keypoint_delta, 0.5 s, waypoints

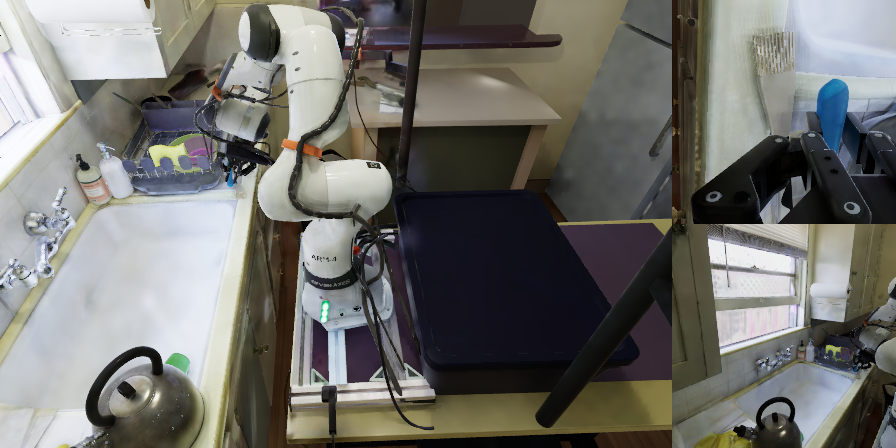R -363 798 1132, -41 91 -5, -89 -41 -19, 20. Camera 852, 0 67 75, 100 0 0

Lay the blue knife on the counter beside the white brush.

R486523504484491489520508498
